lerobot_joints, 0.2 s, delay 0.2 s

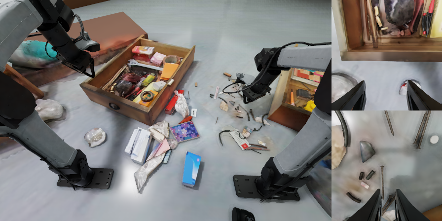R joints -4 106 76 -54 0 -34, 359 -353 54, 10 -1 -99, 49 -87 6, 20. L joints 4 98 106 -86 0 27, 341 348 228, 20 1 -98, -39 -91 -9, 52. Camera -86 -7 557, 60 7 -80, 6 -100 -4
{"right_j1.pos": -4.5, "right_j2.pos": 106.3, "right_j3.pos": 75.8, "right_j4.pos": -53.6, "right_j5.pos": -0.1, "right_j6.pos": -33.8, "right_grip.pos": 20, "left_j1.pos": 3.8, "left_j2.pos": 98.2, "left_j3.pos": 105.9, "left_j4.pos": -86.2, "left_j5.pos": -0.3, "left_j6.pos": 27.4, "left_grip.pos": 53}

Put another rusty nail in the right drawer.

{"right_j1.pos": -4.4, "right_j2.pos": 112.1, "right_j3.pos": 75.9, "right_j4.pos": -53.1, "right_j5.pos": -0.1, "right_j6.pos": -33.0, "right_grip.pos": 21, "left_j1.pos": 3.8, "left_j2.pos": 98.2, "left_j3.pos": 105.9, "left_j4.pos": -86.2, "left_j5.pos": -0.3, "left_j6.pos": 27.4, "left_grip.pos": 53}
